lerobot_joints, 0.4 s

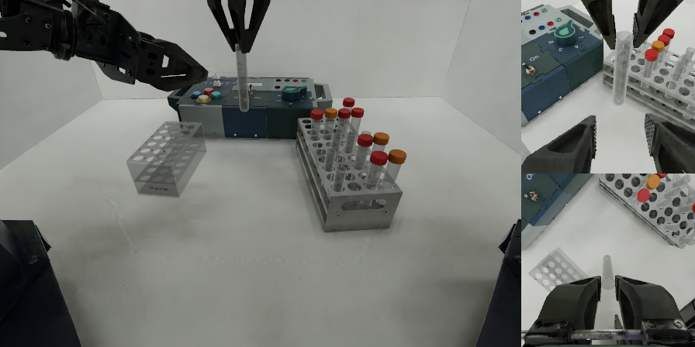R joints 50 19 -9 -2 82 100, 288 41 238, -1 -1 -100, -76 -65 2, 14. L joints -23 -25 73 51 -31 -34, 243 105 214, 58 -70 -42, -77 -64 -1, 33. Camera -117 8 313, 80 2 -60, 1 -100 -2
{"right_j1.pos": 49.8, "right_j2.pos": 19.1, "right_j3.pos": -9.1, "right_j4.pos": -2.0, "right_j5.pos": 81.8, "right_j6.pos": 99.7, "right_grip.pos": 21, "left_j1.pos": -23.4, "left_j2.pos": -24.9, "left_j3.pos": 72.8, "left_j4.pos": 51.4, "left_j5.pos": -31.4, "left_j6.pos": -34.0, "left_grip.pos": 50}

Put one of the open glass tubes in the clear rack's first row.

{"right_j1.pos": 51.3, "right_j2.pos": 20.4, "right_j3.pos": -11.4, "right_j4.pos": -1.9, "right_j5.pos": 82.2, "right_j6.pos": 101.7, "right_grip.pos": 0, "left_j1.pos": -23.6, "left_j2.pos": -24.0, "left_j3.pos": 72.1, "left_j4.pos": 51.2, "left_j5.pos": -31.4, "left_j6.pos": -33.9, "left_grip.pos": 48}
